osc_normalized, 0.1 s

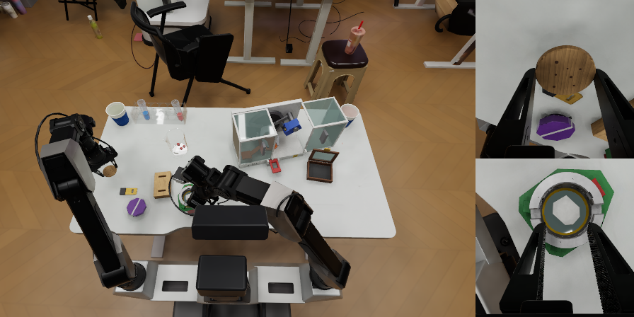R 231 117 113, 20 52 -83, 92 -38 -1, 34. L 345 445 70, -1 -1 -100, 68 -74 0, 48. Camera -93 -26 896, 51 -1 -86, 0 -100 1

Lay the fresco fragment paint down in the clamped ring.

[0.003, 0.002, 0.000, -0.002, -0.003, -0.006, 0.30, 0.000, 0.000, 0.000, 0.000, 0.000, 0.000, 0.21]
